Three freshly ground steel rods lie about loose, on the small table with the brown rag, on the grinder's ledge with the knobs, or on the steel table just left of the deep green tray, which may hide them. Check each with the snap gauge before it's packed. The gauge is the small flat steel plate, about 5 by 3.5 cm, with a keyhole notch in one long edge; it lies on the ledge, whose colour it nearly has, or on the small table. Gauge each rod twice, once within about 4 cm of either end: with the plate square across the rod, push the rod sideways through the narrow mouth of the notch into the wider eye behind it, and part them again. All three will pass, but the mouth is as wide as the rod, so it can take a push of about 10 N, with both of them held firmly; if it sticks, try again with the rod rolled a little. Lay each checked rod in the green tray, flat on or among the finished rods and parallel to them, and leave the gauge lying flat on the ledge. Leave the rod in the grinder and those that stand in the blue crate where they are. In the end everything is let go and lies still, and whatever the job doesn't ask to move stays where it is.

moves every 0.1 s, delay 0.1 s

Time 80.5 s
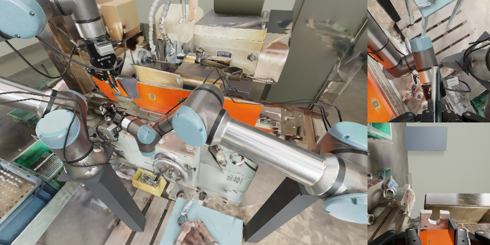C545 R394636416420500560500400500046 L430588390500600500421500438011

L462525529500482500490
L449531533500478500490
L437536534500475500490
L426539532500472500490
L417541526500471500490
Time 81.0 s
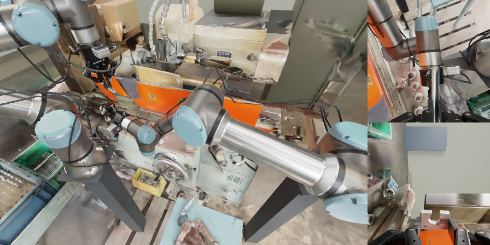C545 R394636416420500560500400500046 L418595399500600500434500425011

L413542519500470500490
L412541510500471500490
L416538502500473500490
L424534495500476500490
L437528491500480500490
